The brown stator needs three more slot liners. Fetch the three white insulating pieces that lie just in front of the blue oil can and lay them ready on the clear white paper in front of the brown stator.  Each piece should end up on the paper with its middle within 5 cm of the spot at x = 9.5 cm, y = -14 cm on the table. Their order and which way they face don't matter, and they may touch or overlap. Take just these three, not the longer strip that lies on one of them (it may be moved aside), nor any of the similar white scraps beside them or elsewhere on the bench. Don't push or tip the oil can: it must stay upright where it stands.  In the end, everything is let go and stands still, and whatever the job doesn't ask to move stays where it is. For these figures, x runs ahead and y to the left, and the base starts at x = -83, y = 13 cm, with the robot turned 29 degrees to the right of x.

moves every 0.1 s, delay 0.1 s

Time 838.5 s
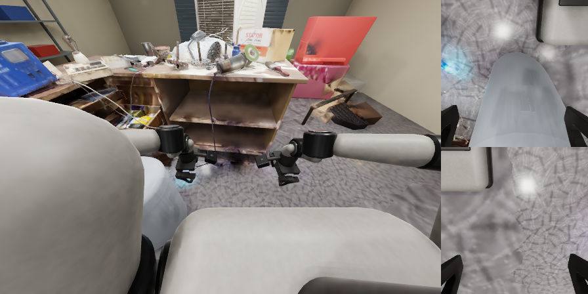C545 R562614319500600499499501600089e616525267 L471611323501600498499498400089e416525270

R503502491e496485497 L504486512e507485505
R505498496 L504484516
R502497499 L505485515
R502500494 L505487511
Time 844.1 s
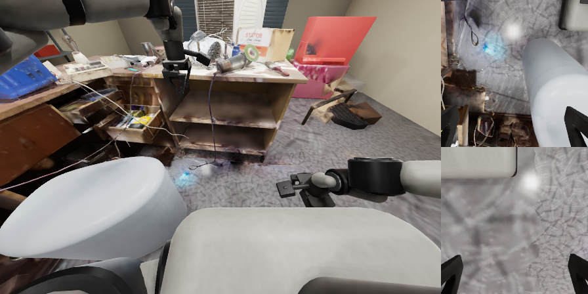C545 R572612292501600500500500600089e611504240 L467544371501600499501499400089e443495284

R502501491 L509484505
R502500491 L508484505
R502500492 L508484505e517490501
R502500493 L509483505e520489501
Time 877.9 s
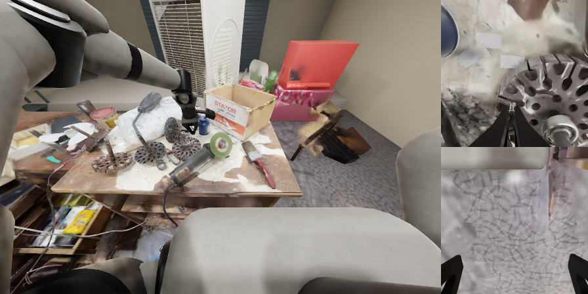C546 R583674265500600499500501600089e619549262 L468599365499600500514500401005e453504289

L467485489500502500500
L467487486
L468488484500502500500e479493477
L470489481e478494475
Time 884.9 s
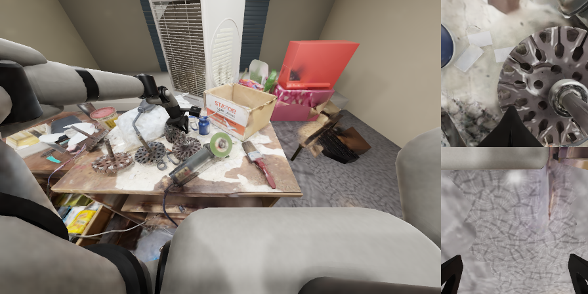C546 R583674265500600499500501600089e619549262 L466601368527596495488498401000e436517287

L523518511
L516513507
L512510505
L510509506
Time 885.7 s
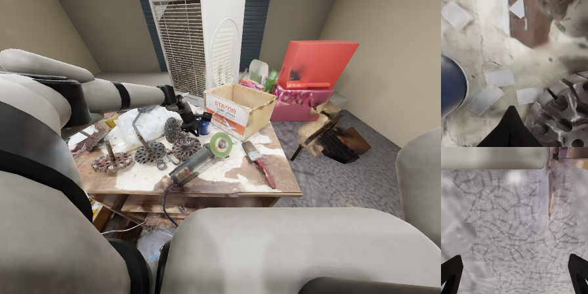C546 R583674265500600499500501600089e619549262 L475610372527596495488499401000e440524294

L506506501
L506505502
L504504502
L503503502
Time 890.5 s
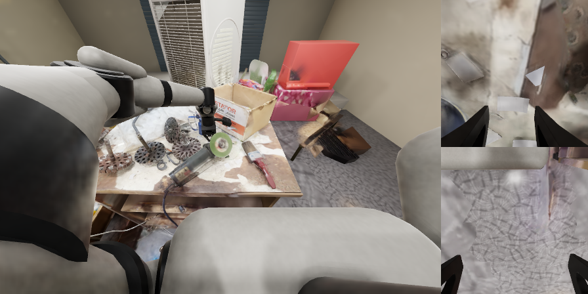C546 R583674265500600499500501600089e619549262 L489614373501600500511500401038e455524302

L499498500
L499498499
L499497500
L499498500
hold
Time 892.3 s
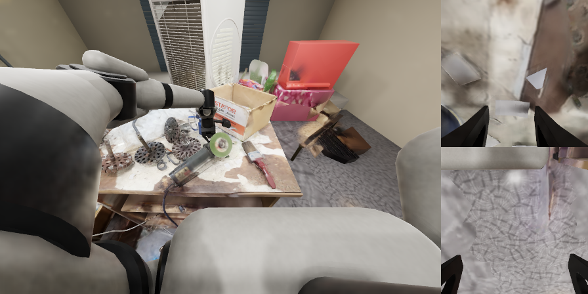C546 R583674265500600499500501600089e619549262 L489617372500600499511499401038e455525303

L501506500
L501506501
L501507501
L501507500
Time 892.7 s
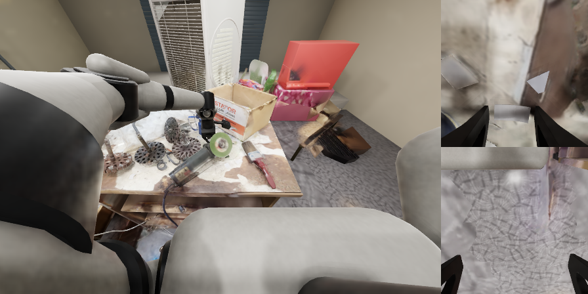C546 R583674265500600499500501600089e619549262 L489618372500600499512499401038e455526303

L500500500
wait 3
L501502500
L500502501
L500502500500500500468
L500502500500500500468
L500502500500500500480
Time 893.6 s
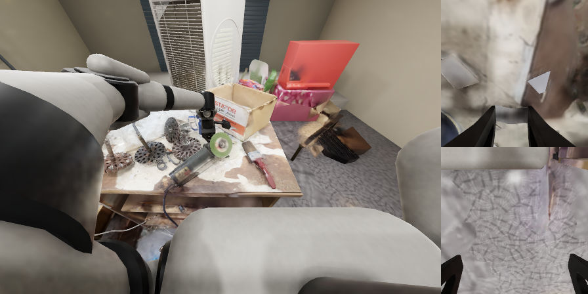C546 R583674265500600499500501600089e619549262 L489618372500600499512499401006e455526303

hold
L500500500
hold
hold
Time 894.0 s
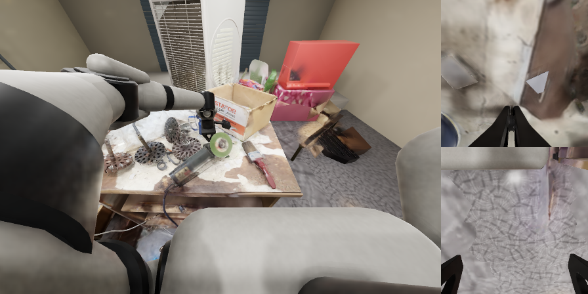C546 R583674265500600499500501600089e619549262 L489618372500600499511499401005e455526303

L501492500
L501485500
L498468498500504500500
L495454498500507500500
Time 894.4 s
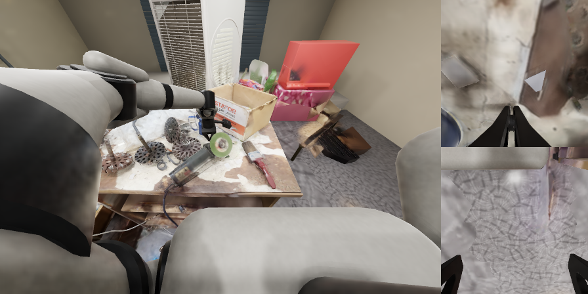C546 R583674265500600499500501600089e619549262 L489614371500600499509499400005e455523302

L495466501500505500500
L497486502
hold
L501501498
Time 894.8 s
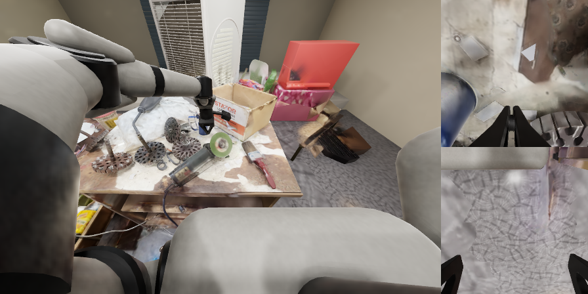C546 R583674265500600499500501600089e619549262 L488605372500600500505500400005e454518299

L501500498
hold
hold
hold
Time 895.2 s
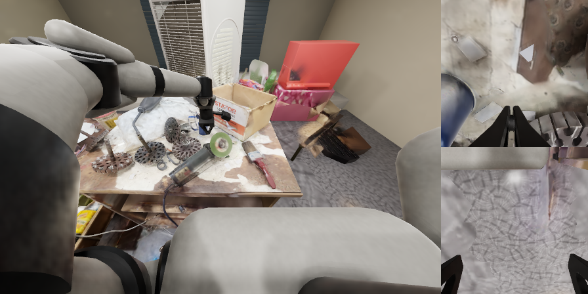C546 R583674265500600499500501600089e619549262 L488605372500600500505500400005e453518299

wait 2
L494497499
L488495498500499500500
L478491497501497500500
L474488496501497500500
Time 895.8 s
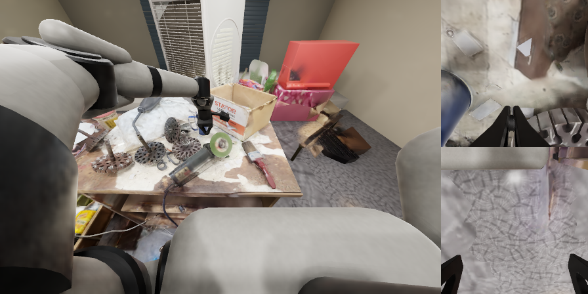C546 R583674265500600499500501600089e619549262 L484605370500600499506499400005e451517297

L470484496
L467483495501497500500
L466484492500497500500
L467484491
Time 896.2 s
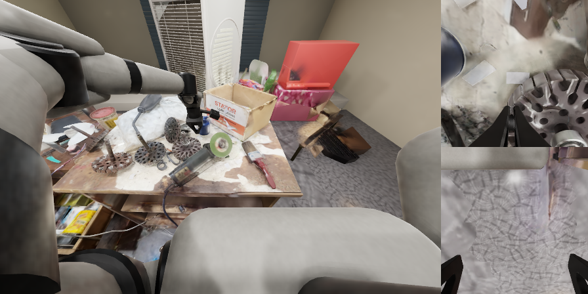C546 R583674265500600499500501600089e619549262 L472600368500600499508499400005e445513292

L468485489
L467486488
L467488486
L468489484
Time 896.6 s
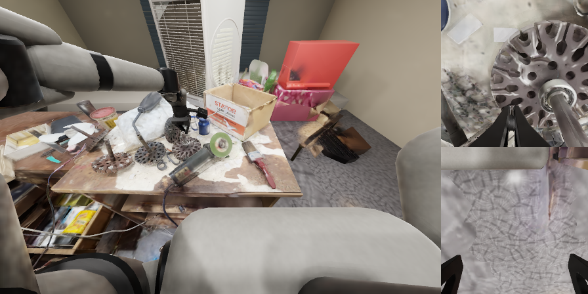C546 R583674265500600499500501600089e619549262 L460596363500600498509498400005e439510284

L470491481
L471492480501500500500
L472494479502501500500
L472495478e483496471
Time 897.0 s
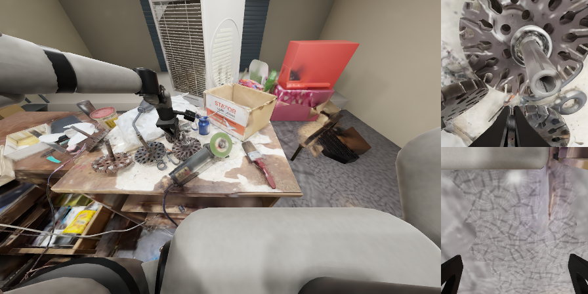C546 R583674265500600499500501600089e619549262 L449595354501600498507498400005e433507275

L474497477502501500500
L474499477
L475503475500501500500
L476502477
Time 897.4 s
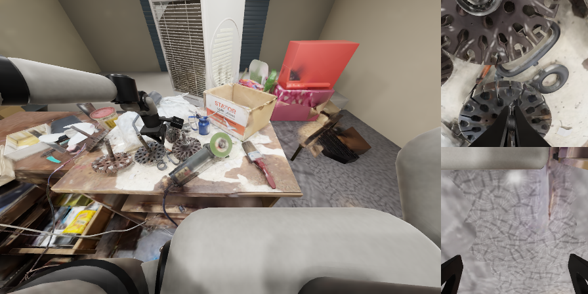C546 R583674265500600499500501600089e619549262 L439597343501600497505497400005e428506264

L477503478502501500500
L477505477
L477507477502501501500
L478508478
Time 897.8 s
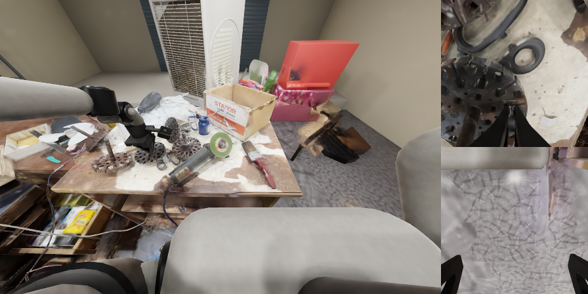C546 R583674265500600499500501600089e619549262 L430600333500600497503497400005e425506255

L479512480502501500500
L479514481
L481517483502501500500
L483518485
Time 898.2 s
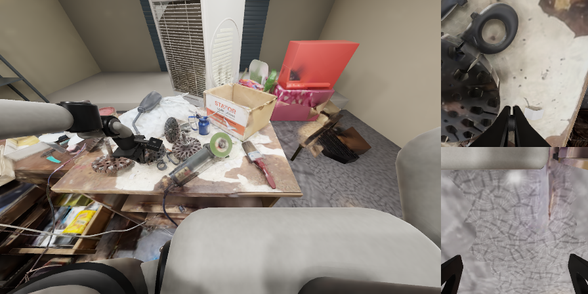C546 R583674265500600499500501600089e619549262 L423606325500600499500499400005e423507250

L490512491
L491510494
L492510496
L491511494500500500500
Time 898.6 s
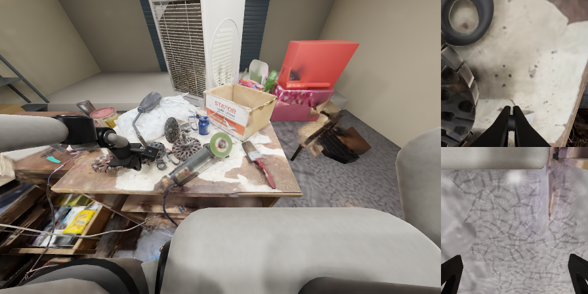C546 R583674265500600499500501600089e619549262 L420611322500600499500499400005e423508249

L494506497
L496505498
L496505499
L495506498
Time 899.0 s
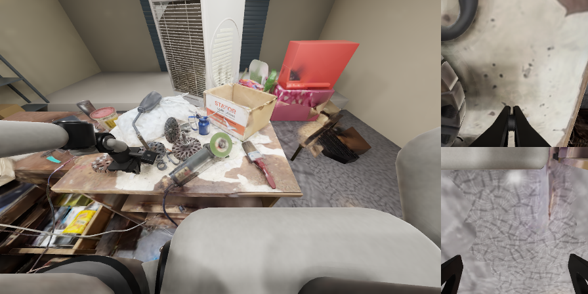C546 R583674265500600499500501600089e619549262 L419614320500600499499499400005e422509249

L496504499
L497503499
L497503500501501500500
L497504500
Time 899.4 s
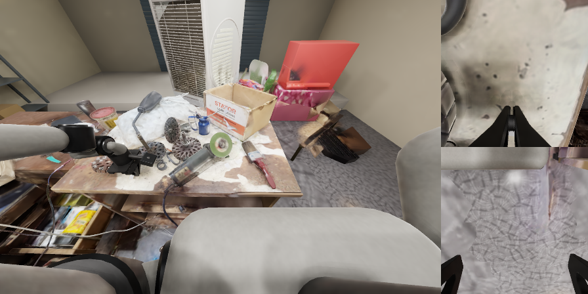C546 R583674265500600499500501600089e619549262 L418616319500600499499499400005e422510250

L497504499
L498502500501500500534
L498500501501500500534
L498499502501499500522
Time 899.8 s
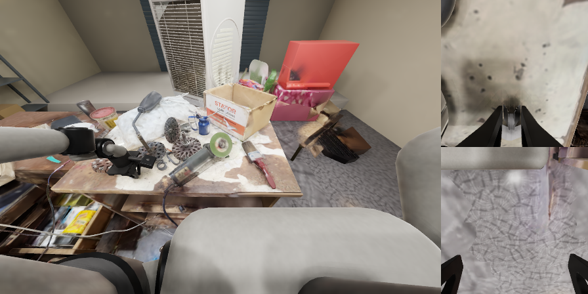C546 R583674265500600499500501600089e619549262 L417617319500600499498499400034e422510250

L499499502
L499499502
L499498502
L499498501
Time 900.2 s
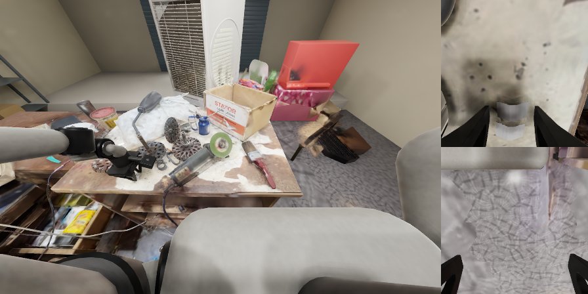C546 R583674265500600499500501600089e619549262 L417617319500600499498499400037e422510250

L499499501
L500499501
L500499501
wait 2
L503493501
L506488501
L511481503500501500500
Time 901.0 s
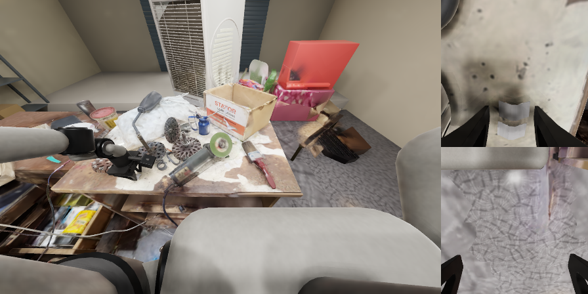C546 R583674265500600499500501600089e619549262 L418616320501600500499500400037e422509249

L515477505
L518474509499502498500
L519473513499503497500
L521475517499504497491
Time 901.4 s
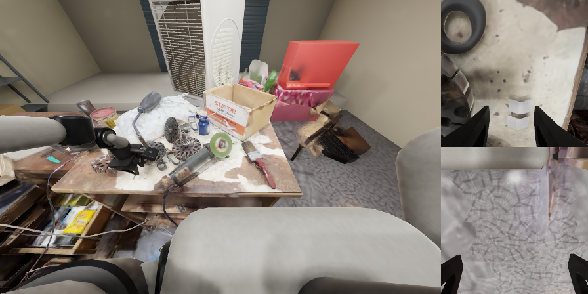C546 R583674265500600499500501600089e619549262 L423607322503600499498499400037e423507248

L524479519498505496491
L526482523498506496486
L523484524498506496492
L523488524497507496487
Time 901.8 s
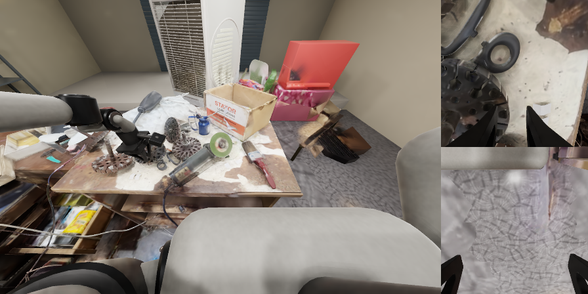C546 R583674265500600499500501600089e619549262 L432599332508600497491498400019e424507253

L523491524496507495492
L524495525496507495492
L523496525496507495500
L524499524496508496492
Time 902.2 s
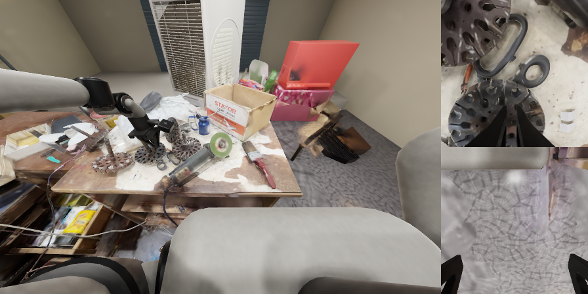C546 R583674265500600499500501600089e619549262 L440595343514599493483495402004e426508263

L525500525496507496500
L527502524496507496500
L527504524496507496500
L527507522495507496500
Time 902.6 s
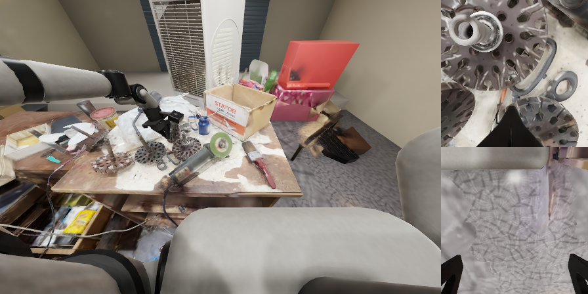C546 R583674265500600499500501600089e619549262 L449594353518598488474493404000e429512275

L528509522496506496500e509519530
L530512519496506497500e510520527
L528515517496505498500
L526517514497503499500
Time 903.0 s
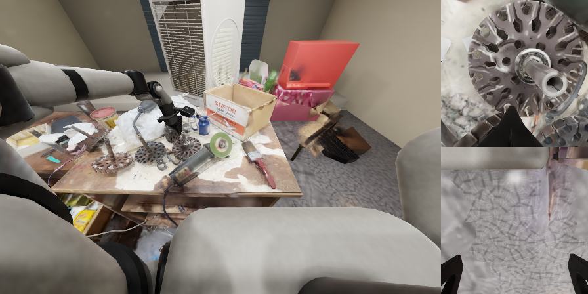C546 R583674265500600499500501600089e619549262 L459597363522596483468491406000e434518286

L524515513499503499500
L517510508
L513509506
L511508506
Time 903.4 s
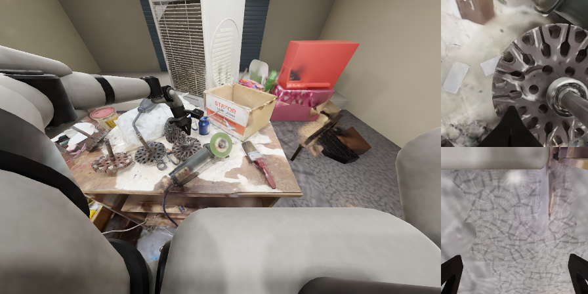C546 R583674265500600499500501600089e619549262 L466602366523596481465490407000e437522292

L512508506
L509506504
L506505503
L505504504
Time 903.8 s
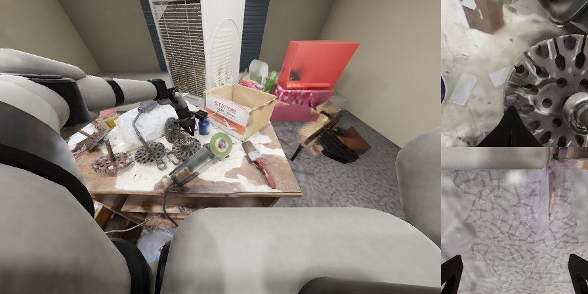C546 R583674265500600499500501600089e619549262 L470604368523595481465490407000e439524294

L505505503
L506504503
L504504503
L504503503
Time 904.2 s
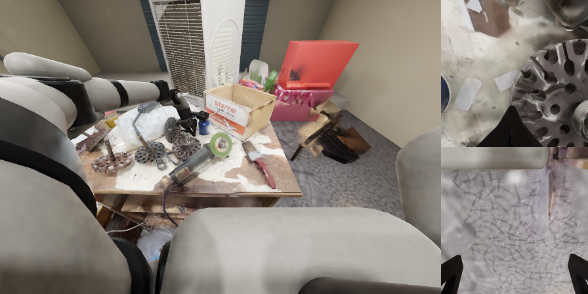C546 R583674265500600499500501600089e619549262 L471605369523596481465490407000e440525295

L504504502
L505503502
L503502501
L502501501
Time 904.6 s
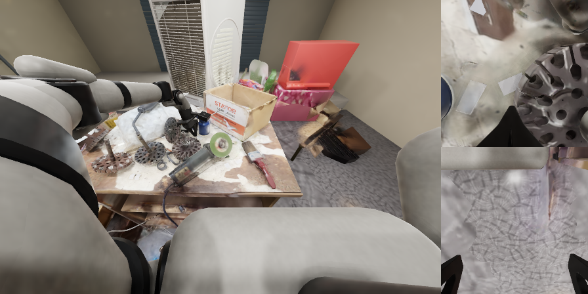C546 R583674265500600499500501600089e619549262 L472606369523595481465490407000e441526296

hold
hold
L502504502500496501500
L504508504500491501500
L504511502499495500500
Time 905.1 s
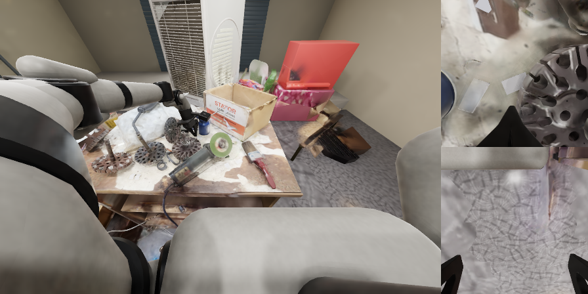C546 R583674265500600499500501600089e619549262 L472607371523596483472490405000e441526296

L503513498
L501513498499504500500
L498511499500505500500
L499510499500505500500
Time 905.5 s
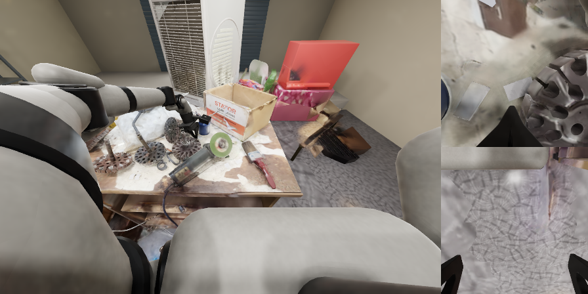C546 R583674265500600499500501600089e619549262 L472612371522596482470489405000e442529297

L500511498499505500500
L501510499500503500500
L502510499
L502508499
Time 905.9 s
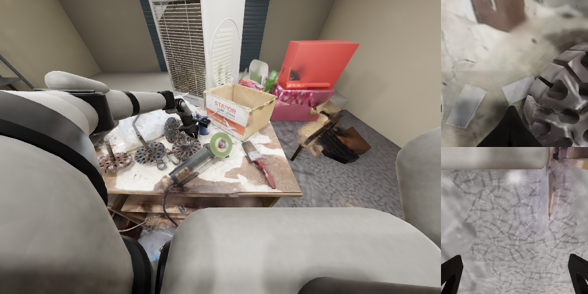C546 R583674265500600499500501600089e619549262 L471616371522596481467489406000e443531298

L502507499
L502505499
L502504499
L505504499
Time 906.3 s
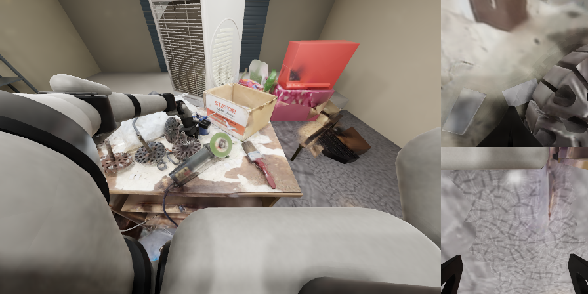C546 R583674265500600499500501600089e619549262 L471618370522596481467489406000e443532299

L507503498
L511503498
L513504498501501499500
L517503498502501498500
L521503497503501498500
L523504495502501498500
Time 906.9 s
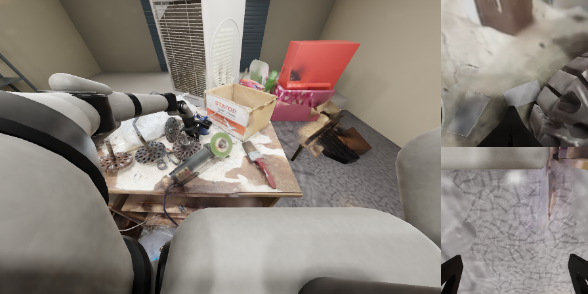C546 R583674265500600499500501600089e619549262 L473618371522596484468492406000e443531298

L522504494502501498500
L520504494
L520504494500502498500
L517497494499502498500
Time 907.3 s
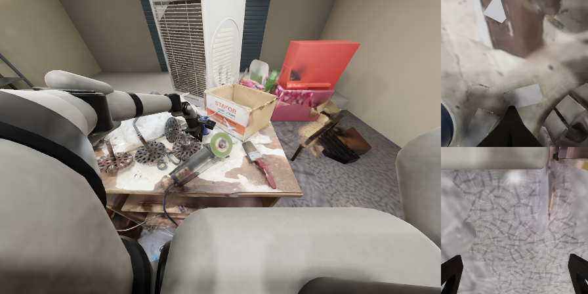C546 R583674265500600499500501600089e619549262 L478618371523597489469496405000e443530298

L514490494499502498500
L511489496500496501514
L507490501502489505508
L507492502503486507520
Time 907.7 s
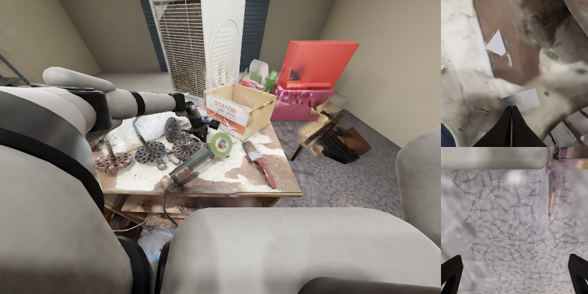C546 R583674265500600499500501600089e619549262 L483616370522597490475495403009e443528298

L505493501503485507512
L506494500502485507522
L507495499502485507515
L506496498501486508514
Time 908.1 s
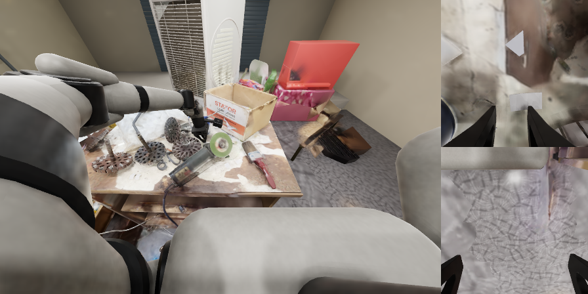C546 R583674265500600499500501600089e619549262 L483615370515599496497497400030e445525298

L505497497501486508507
L505496497501486508500e509501506
L504497496500486507500e509503507
L505497496500491504500
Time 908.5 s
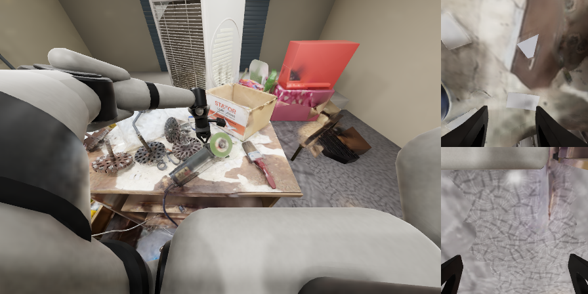C546 R583674265500600499500501600089e619549262 L484613370502600501521500402040e449524299

L503501493499495502500
L501501494499497502500
L502501496
L503500498
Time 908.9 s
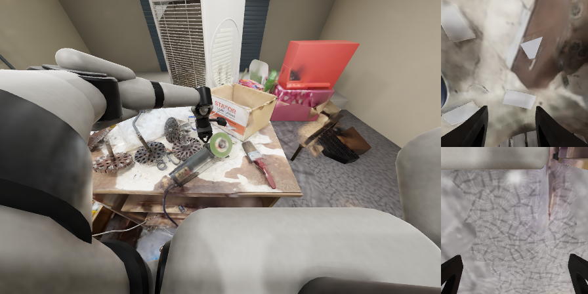C546 R583674265500600499500501600089e619549262 L484613368499600500527500404040e450524300

L503500498
L502500498
L502500499
L501499499
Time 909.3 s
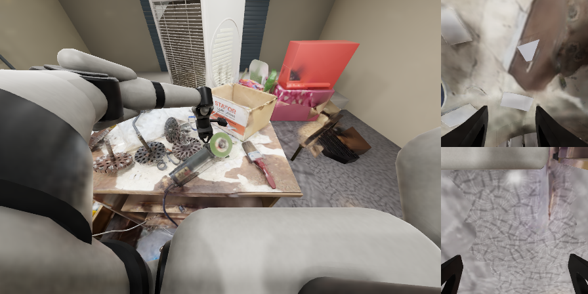C546 R583674265500600499500501600089e619549262 L484613368499600500527500404040e450525300

hold
hold
hold
hold
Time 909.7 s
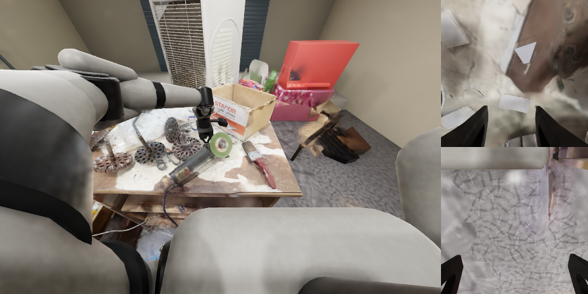C546 R583674265500600499500501600089e619549262 L485613368499600500526500404040e450525301

L499501500
L499503499
L498504499
L498506499500499499500
L499506498
L499506499
